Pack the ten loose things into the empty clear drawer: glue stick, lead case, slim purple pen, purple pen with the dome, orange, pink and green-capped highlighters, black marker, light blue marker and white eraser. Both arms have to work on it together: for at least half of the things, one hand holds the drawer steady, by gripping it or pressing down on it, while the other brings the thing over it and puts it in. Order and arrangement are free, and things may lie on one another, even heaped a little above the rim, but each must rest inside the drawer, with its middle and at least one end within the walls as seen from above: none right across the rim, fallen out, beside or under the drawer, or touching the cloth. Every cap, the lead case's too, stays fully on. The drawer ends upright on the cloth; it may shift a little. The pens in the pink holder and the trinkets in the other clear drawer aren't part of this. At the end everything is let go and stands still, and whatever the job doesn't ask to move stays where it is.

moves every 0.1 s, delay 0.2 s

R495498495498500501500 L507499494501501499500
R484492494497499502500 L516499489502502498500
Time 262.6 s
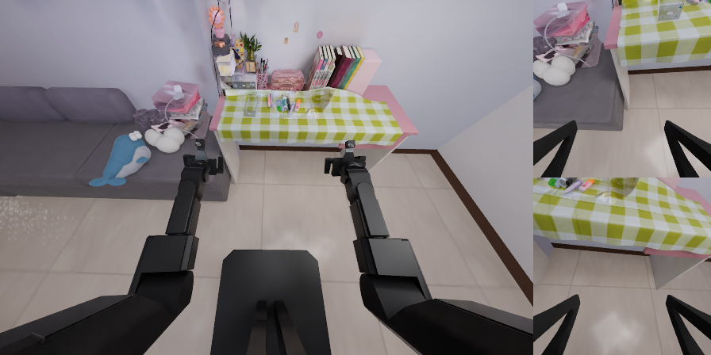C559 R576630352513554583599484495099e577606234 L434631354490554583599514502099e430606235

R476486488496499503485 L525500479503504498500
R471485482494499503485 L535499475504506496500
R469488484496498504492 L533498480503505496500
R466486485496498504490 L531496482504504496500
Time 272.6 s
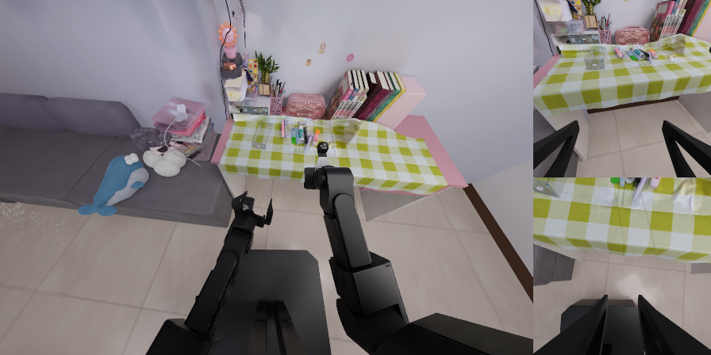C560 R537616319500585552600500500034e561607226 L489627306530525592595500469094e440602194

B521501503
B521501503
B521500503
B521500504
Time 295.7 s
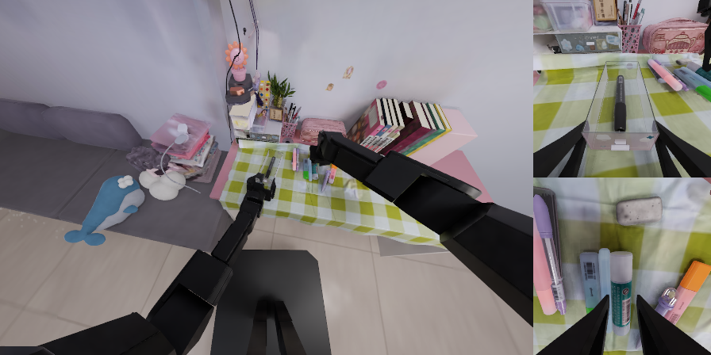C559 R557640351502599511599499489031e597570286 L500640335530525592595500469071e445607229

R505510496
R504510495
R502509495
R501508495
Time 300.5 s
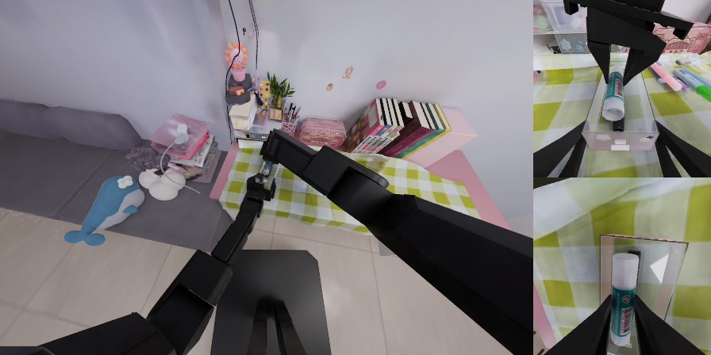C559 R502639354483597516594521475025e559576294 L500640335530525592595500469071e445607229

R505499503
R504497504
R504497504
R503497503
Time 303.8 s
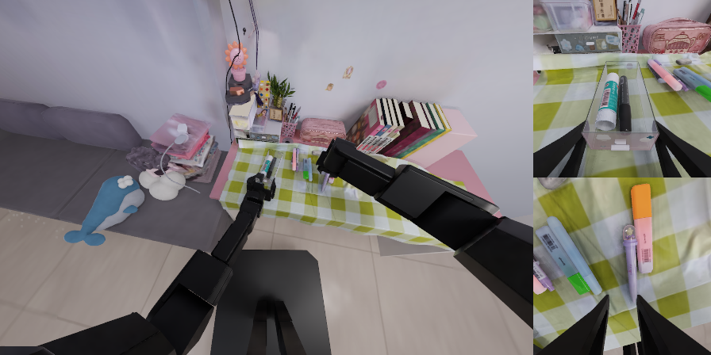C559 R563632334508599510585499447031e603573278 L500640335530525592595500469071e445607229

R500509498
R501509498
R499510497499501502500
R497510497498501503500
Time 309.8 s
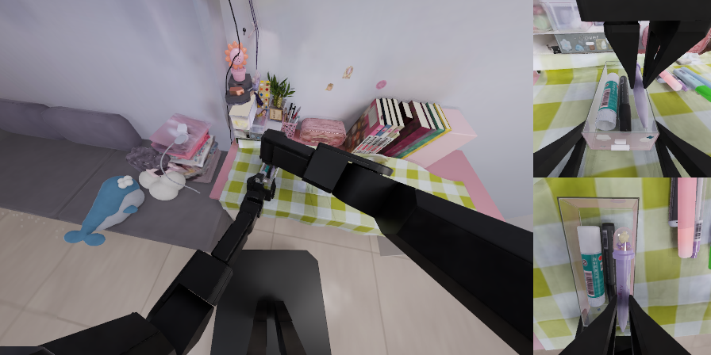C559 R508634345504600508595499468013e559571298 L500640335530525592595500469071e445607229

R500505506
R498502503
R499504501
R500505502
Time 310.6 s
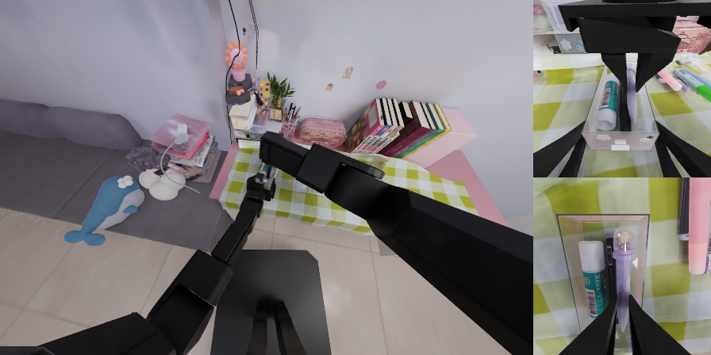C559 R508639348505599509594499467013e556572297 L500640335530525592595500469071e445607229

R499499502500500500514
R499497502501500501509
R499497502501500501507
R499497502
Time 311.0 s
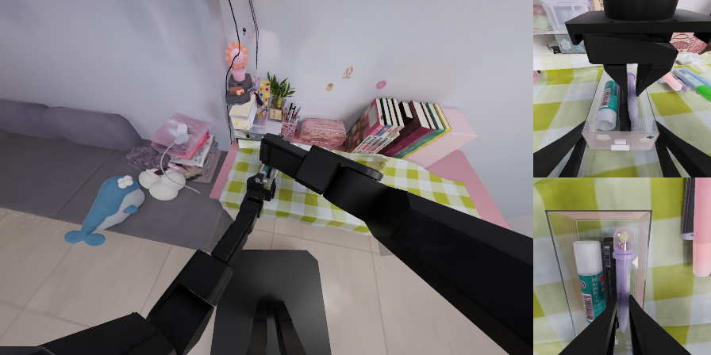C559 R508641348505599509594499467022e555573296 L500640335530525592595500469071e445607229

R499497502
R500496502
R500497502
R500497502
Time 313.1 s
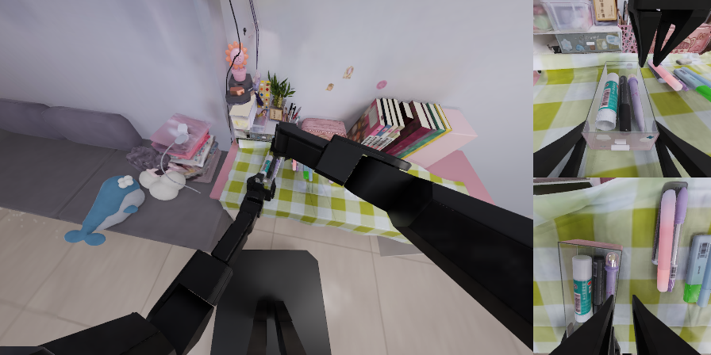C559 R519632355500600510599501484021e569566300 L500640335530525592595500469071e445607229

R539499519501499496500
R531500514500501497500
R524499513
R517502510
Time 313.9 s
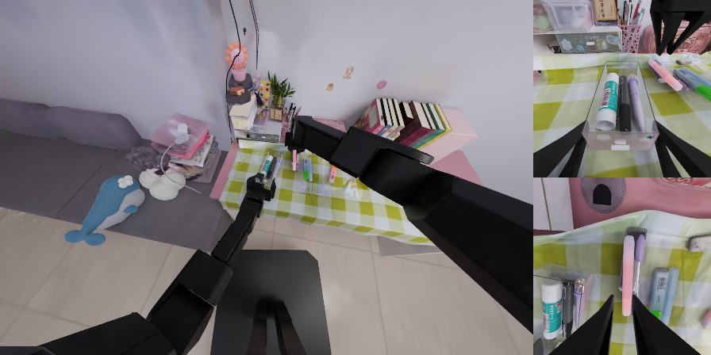C559 R533633362502599511599499489021e575563301 L500640335530525592595500469071e445607229

R504509500499501500500
R501508500
R500508499
R499506497
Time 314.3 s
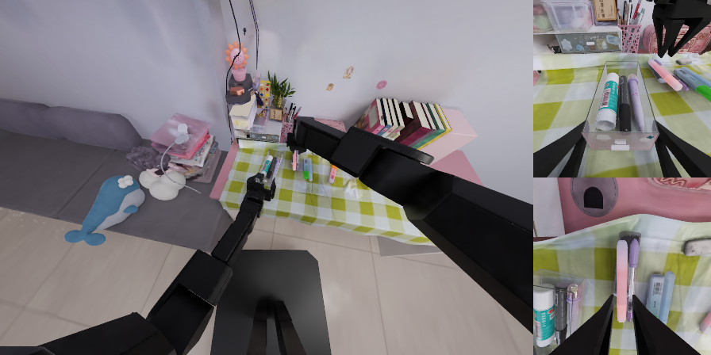C559 R535635364503599512599499488021e575563301 L500640335530525592595500469071e445607229

R497505496
R498505496
R497505496
R498505496
R498505496
R500503498
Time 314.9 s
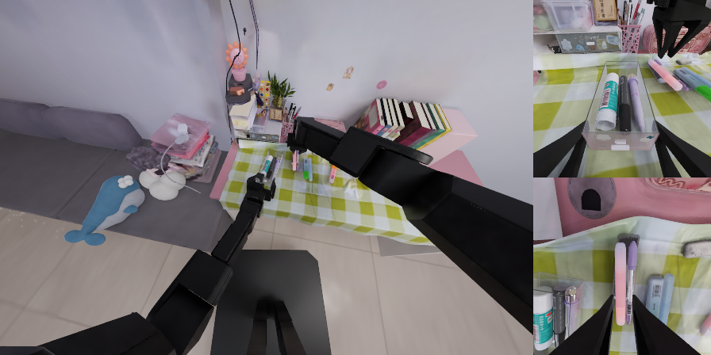C559 R535635364503599511599499488021e575563301 L500640335530525592595500469071e445607229

hold
hold
hold
hold
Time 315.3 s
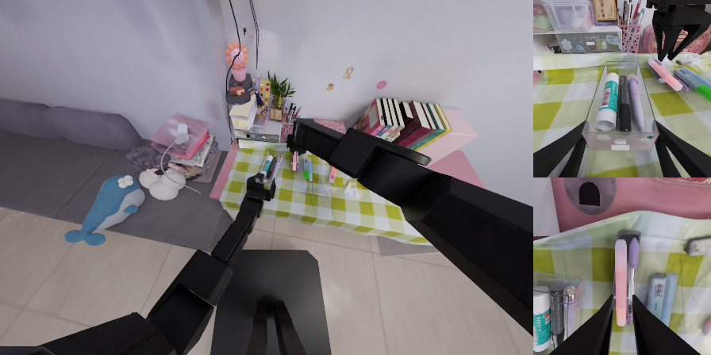C559 R535636363503599510599498488021e574563301 L500640335530525592595500469071e445607229

R497501501500500501500
R496502503
R497506502
R499509501
R502507500
R502508498
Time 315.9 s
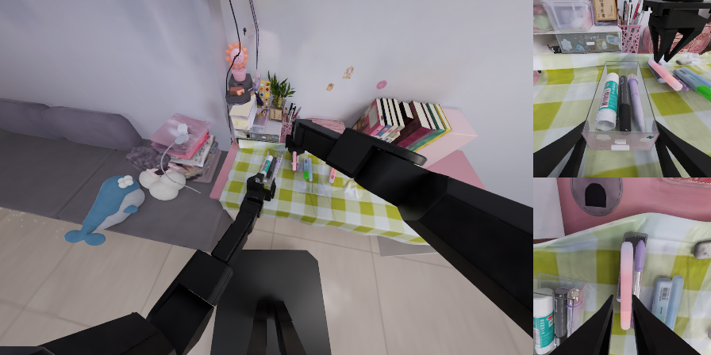C559 R533638364502599511599500488021e572564301 L500640335530525592595500469071e445607229

R502508499
R500507499
R499507499
R498506500
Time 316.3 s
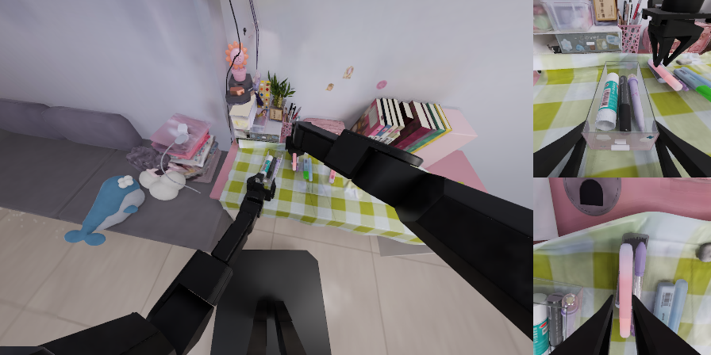C559 R533641364502599511599499488021e571565301 L500640335530525592595500469071e445607229

R499505499
R500505499
R501505498499499500480
R501505498499499499480
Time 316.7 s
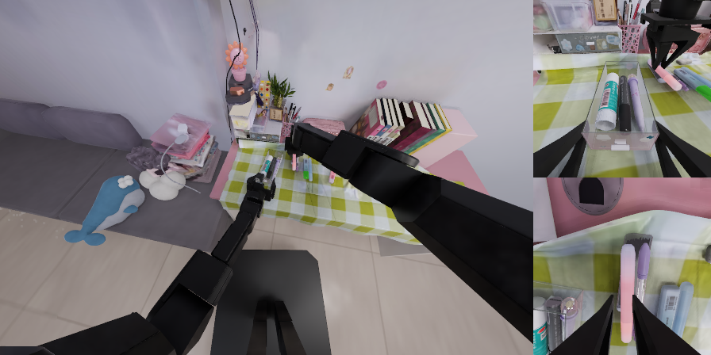C559 R533642365502599511599500488021e570565301 L500640335530525592595500469071e445607229

R501505497499499499491
R502505496
R502505495
R502505496
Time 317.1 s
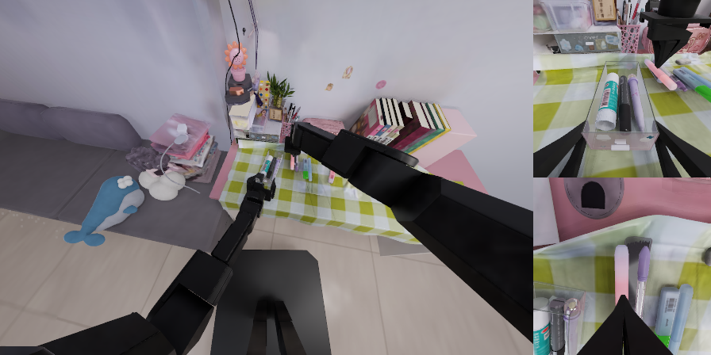C559 R532642365501599511599501488000e570565301 L500640335530525592595500469071e445607229

R502505496
R502505495
R502505496
R502505496
R502503497
R502501497
R501498499
R501496500
R500492501499499499514
R500489502500499499508
R502482505501499499520
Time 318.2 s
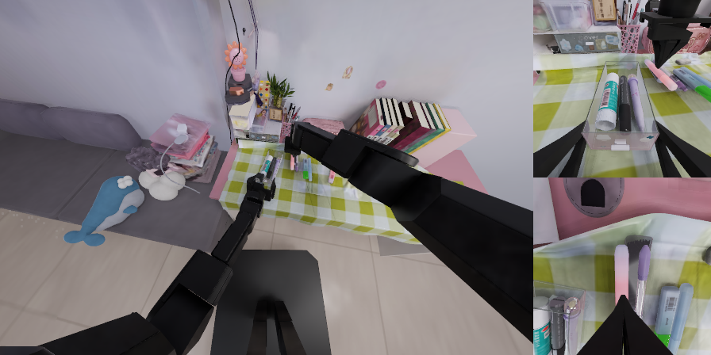C559 R532641365500600509599501488001e570565301 L500640335530525592595500469071e445607229

R503477505502499498512
R507471508503498497509
R512466513505498497500
R515478515505499497500
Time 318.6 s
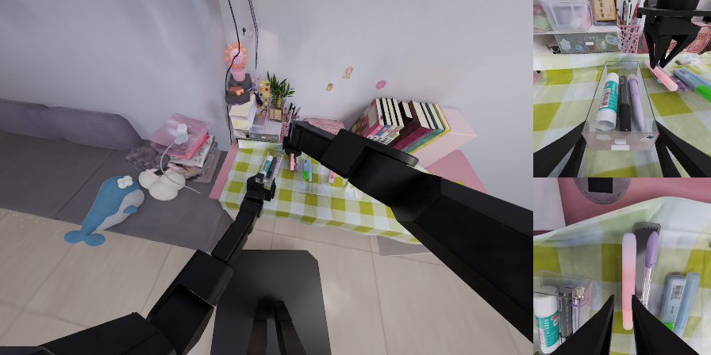C559 R529638362499600506599501488020e570564301 L500640335530525592595500469071e445607229

R510493510503499498500
R506503504
R507505503500500499500
R507505503
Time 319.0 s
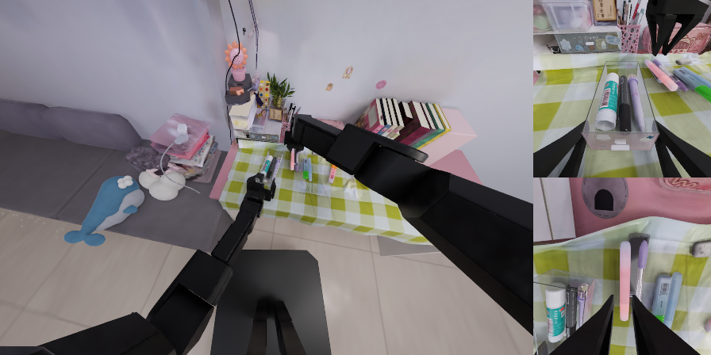C559 R532634365501600510599500488020e572562302 L500640335530525592595500469071e445607229

R505504503
R502504502
R500503500
hold
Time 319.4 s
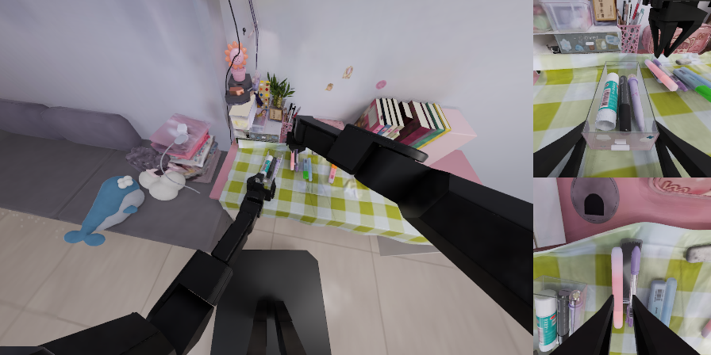C559 R534636366502599510599499488020e572562302 L500640335530525592595500469071e445607229

hold
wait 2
R497502500
R494504501
R494507500
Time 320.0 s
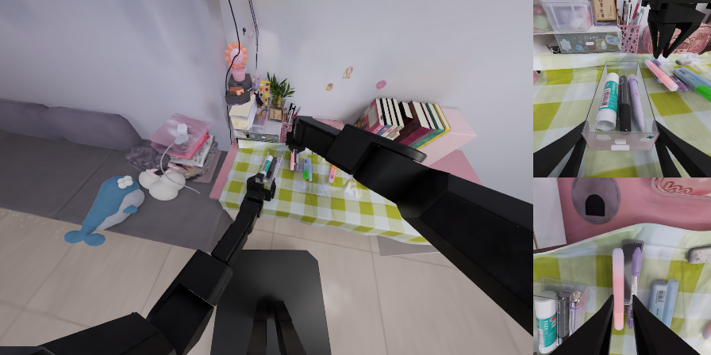C559 R534636366502599511599499488020e571562302 L500640335530525592595500469071e445607229

R496509500
R501508499
R503508499
R501507500
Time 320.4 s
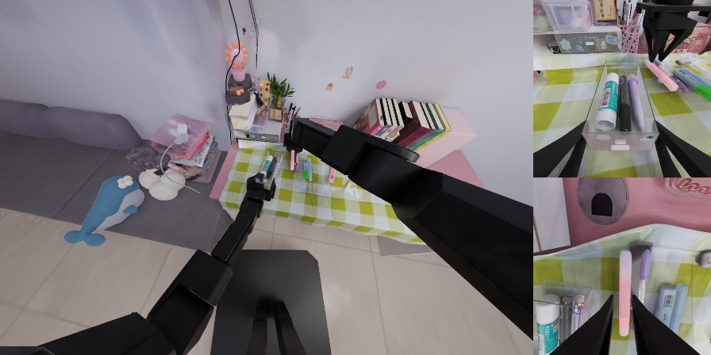C559 R532639366502599511599499489020e569563302 L500640335530525592595500469071e445607229

R500507499
R499505499
R499505499
R499506500
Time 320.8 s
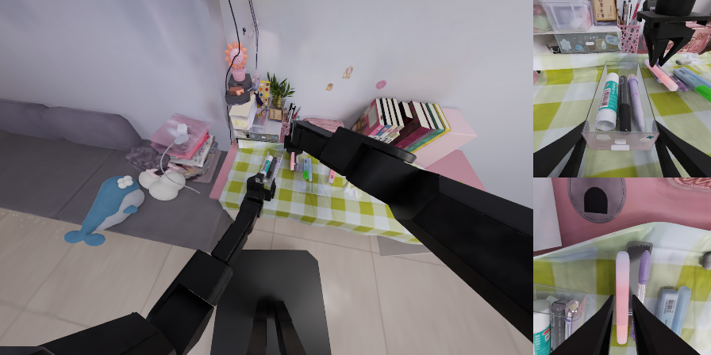C559 R532642366503599510599499489020e567563302 L500640335530525592595500469071e445607229

R499504500
hold
R500499501499500501480
R500499501500500501480
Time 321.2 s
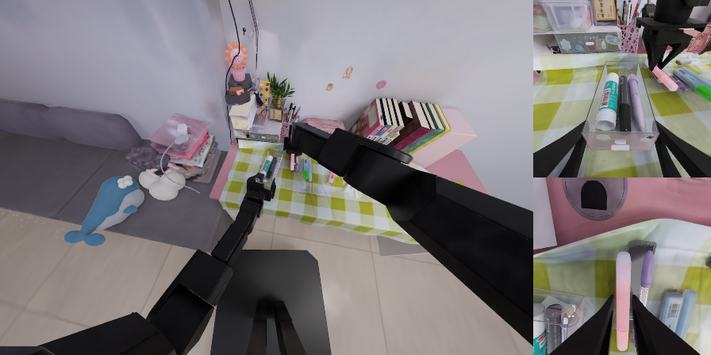C559 R532643366503599510599498489020e566564302 L500640335530525592595500469071e445607229

R500498502500500501487
R500498501500500500487
R500499501500500500487
hold
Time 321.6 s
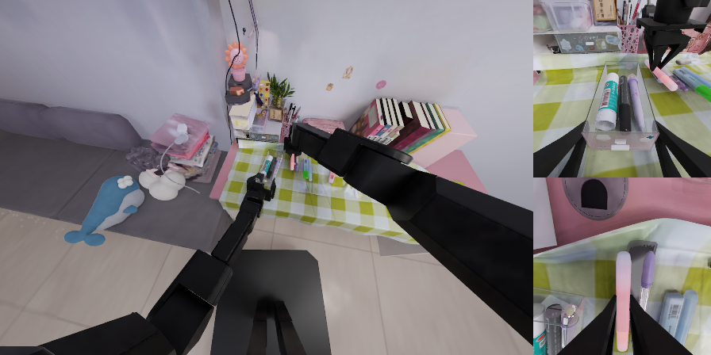C559 R532644366502599510599499489014e566564302 L500640335530525592595500469071e445607229

hold
hold
R501498501
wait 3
R500492501
R500484500
R498471499
R496461499
R491465498503503500490
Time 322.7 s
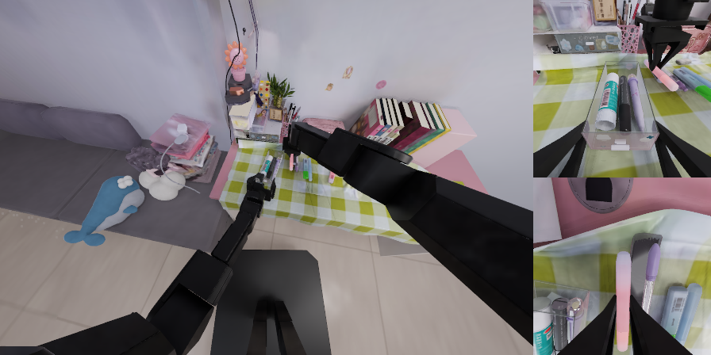C559 R529640363500600506599501488014e567563302 L500640335530525592595500469071e445607229

R479472494504506499490
R473484489502503500490
R467492484501502501490
R463497480501505500490
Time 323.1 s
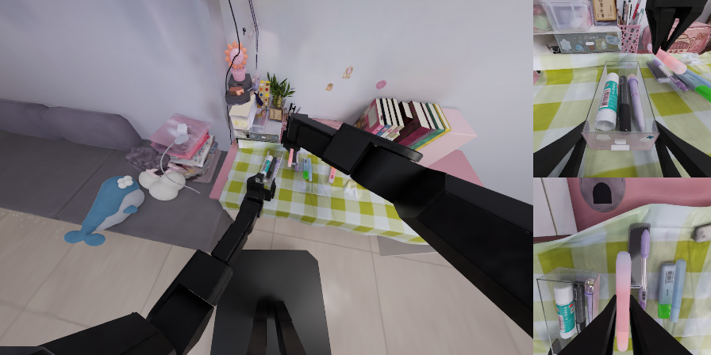C559 R527631362502600508598500479014e568562303 L500640335530525592595500469071e445607229

R463498481501504500490
R464506479500503501490
R472512480500504500490
R480512483499503500490
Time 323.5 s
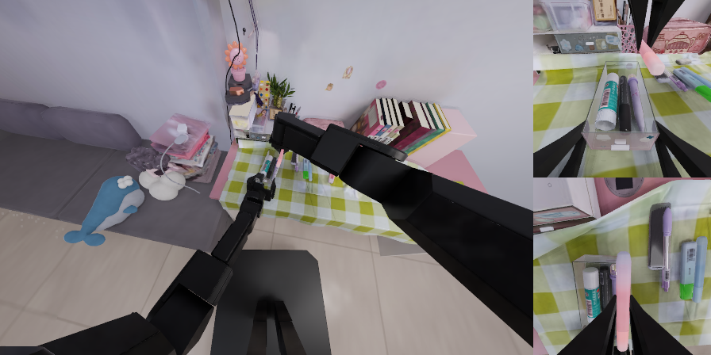C559 R514628357503599510595500470014e562564303 L500640335530525592595500469071e445607229

R488514489
R498516496
R502519496
R500517495
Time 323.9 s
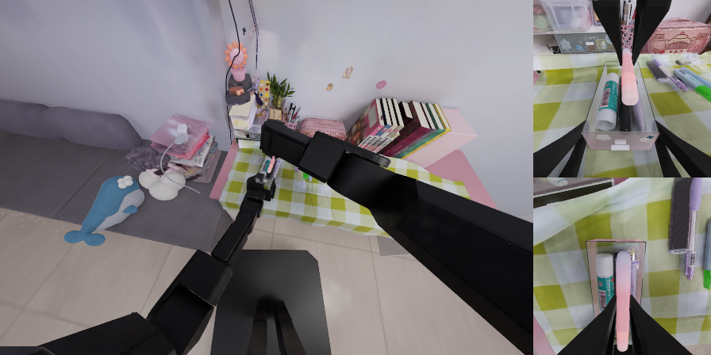C559 R509632354504599511595500468014e556567301 L500640335530525592595500469071e445607229

R498511495
R498509495
R499510496
R498512495
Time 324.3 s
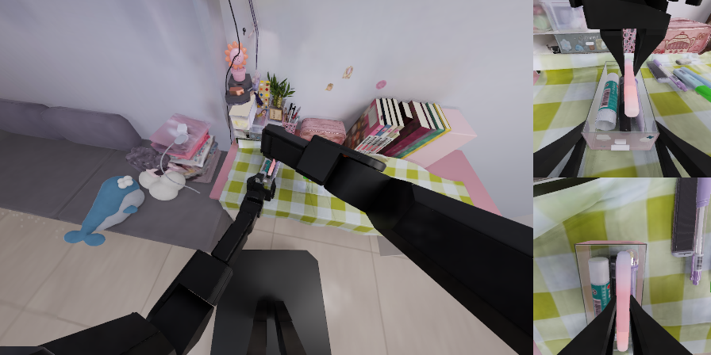C559 R509636354504599511594499467014e555569300 L500640335530525592595500469071e445607229

R498512495
R499511495
R499508496499500501514
R499505496499500501508
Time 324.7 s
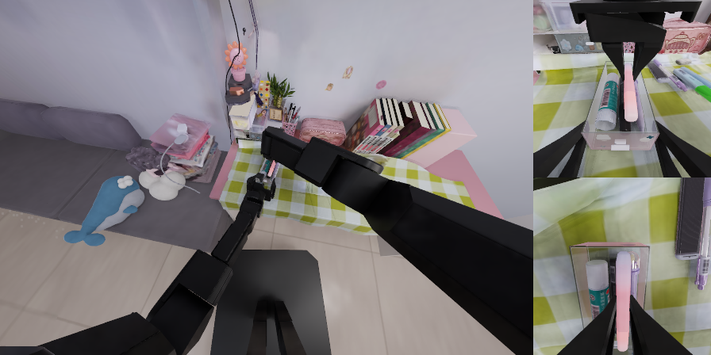C559 R509639354505599511594499467014e554570299 L500640335530525592595500469071e445607229

R499504495498500501507
R499504495
R499504496
R499503496
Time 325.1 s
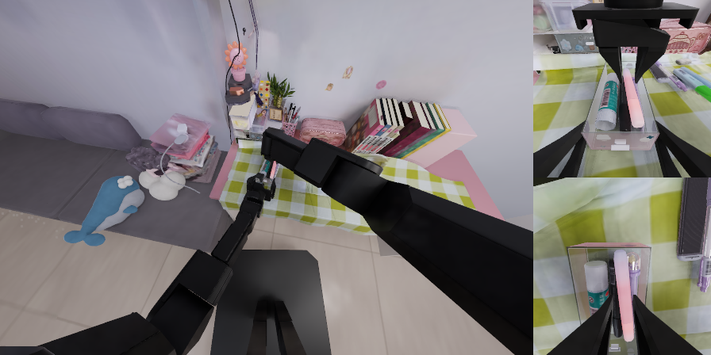C559 R509639354504599511595499467022e554570299 L500640335530525592595500469071e445607229

R499503496
R499502497
hold
hold
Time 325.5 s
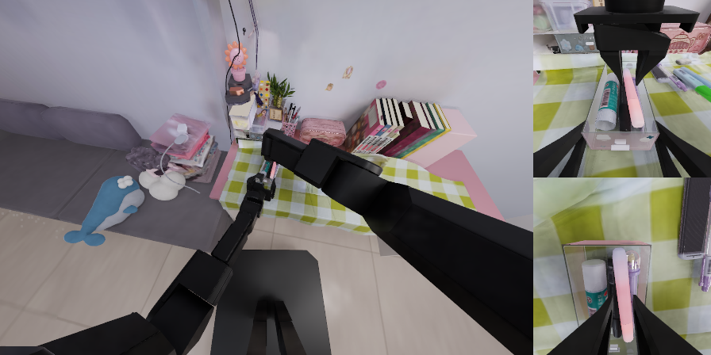C559 R509640353504599510595499467022e554570299 L500640335530525592595500469071e445607229

hold
R499491499
R499483499
R512479497503497499500
R526478494504494498500
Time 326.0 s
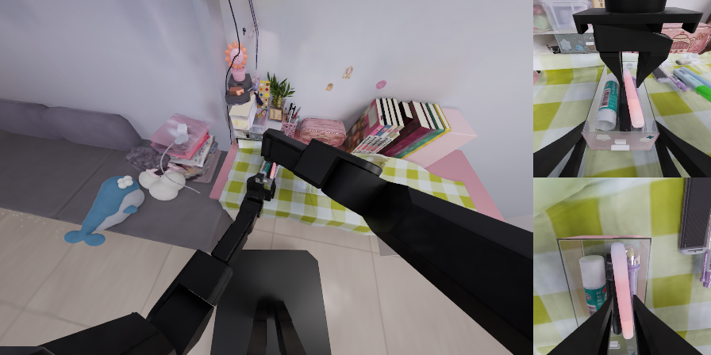C559 R507639351502600506594500466022e556570298 L500640335530525592595500469071e445607229

R532485497504495497500
R535491497503495497500
R533495492503493498500
R536496490503493498500
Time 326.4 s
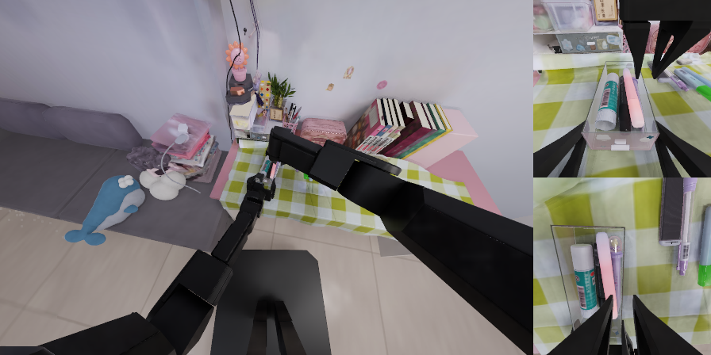C559 R515634347502600508596500471022e567570298 L500640335531525592595500468071e445607229

R543501486501494498500
R541502483501493498500
R537500484501493498500
R538500484501493497500
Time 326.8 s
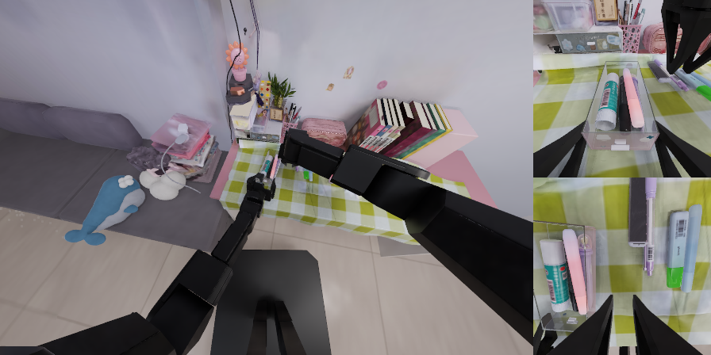C559 R528632343501599510598501479022e581570294 L500640335530525592595500469071e445607229

R539500484502493498500
R538501484501494498500
R534502485500497498500
R526499490
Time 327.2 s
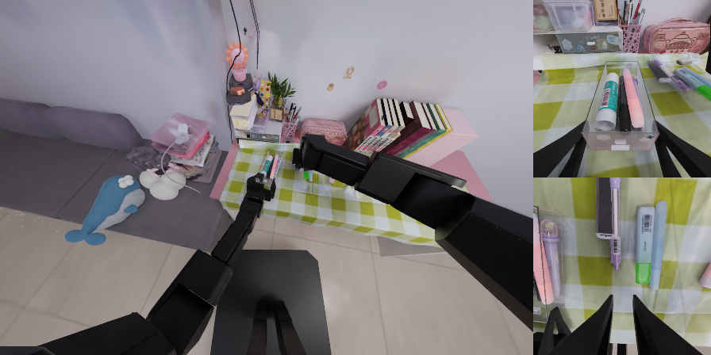C559 R541633338502599511599500487022e593569289 L500640335530525592595500469071e445607229

R520498491
R514504493
R508508496e506498497
R504509498500500500500e502499499
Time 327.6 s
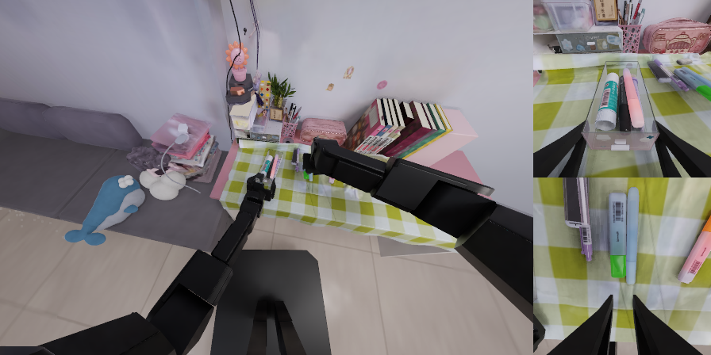C559 R548633334503599511599498488022e600568285 L500640335530525592595500469071e445607229

R506507500
R506509499499500499500
R506511498
R506511497
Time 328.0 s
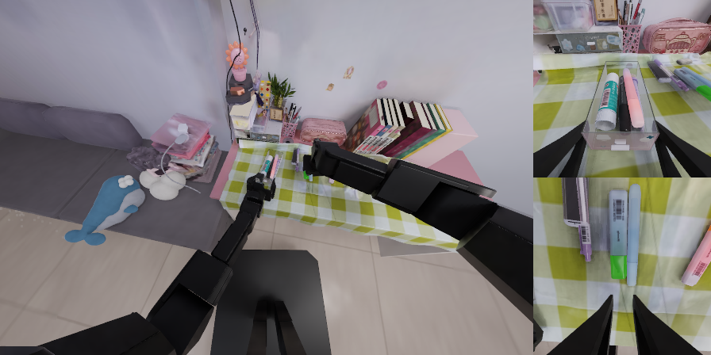C559 R547635334501599512599501489022e601569284 L500640335530525592595500469071e445607229

R506508498
R505505499
R505503499
R504502499
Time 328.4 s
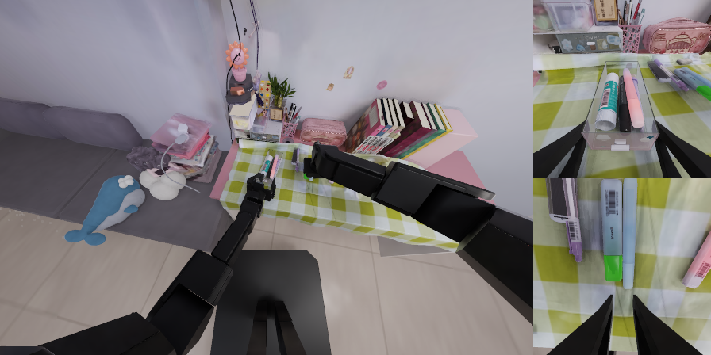C559 R548638334502599511599499488022e601570284 L500640335530525592595500469071e445607229

R504502499
R504502499
R503501499
R503501499
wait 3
R504503499499500501506
R507506499499499501506
R507511499
R508512501
